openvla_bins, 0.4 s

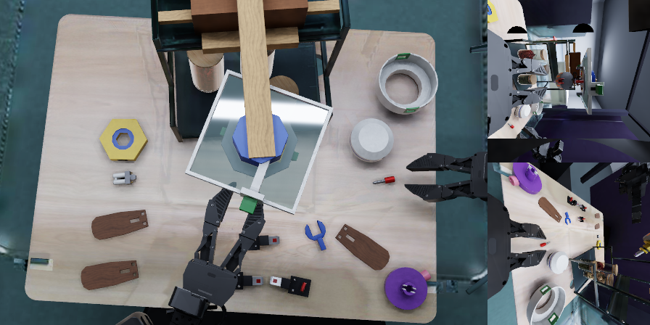R 327 29 1162, -74 2 67, 14 -97 19, 30. L 0 50 960, 36 -91 19, 93 35 -7, 34. Camera 1206, 0 -20 -98

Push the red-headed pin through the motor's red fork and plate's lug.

120 130 140 128 128 128 68 128 128 128 128 128 128 80
